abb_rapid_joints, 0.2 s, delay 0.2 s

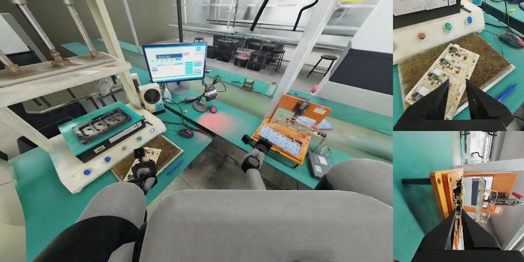R joints 23 1 1 -105 -84 36 1, 522 -337 84, 74 -64 -19, 9 -18 98, 12. L joints 45 17 19 -139 22 42 12, 394 325 46, 74 26 -62, 33 -94 -1, 35. Torso joints 667. Base. Camera 63 59 640, 70 1 -72, 1 -100 0
T_ROB_R: MoveAbsJ [22.9,0.8,0.8,-105.2,-84.4,36.5,1.0], vmax, fine, tool0;
T_ROB_R: g_MoveTo 12.1;
T_ROB_L: MoveAbsJ [44.5,17.4,18.5,-139.4,22.5,41.6,11.8], vmax, fine, tool0;
T_ROB_L: g_MoveTo 34.9;
Set_torso [667.0];
Set_base [0.0,0.0,0.0];

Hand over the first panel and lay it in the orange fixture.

T_ROB_R: MoveAbsJ [21.1,0.4,2.1,-101.9,-83.3,35.1,4.5], vmax, fine, tool0;
T_ROB_R: g_MoveTo 12.5;
T_ROB_L: g_MoveTo 36.2;
Set_base [-0.1,0.0,0.0];
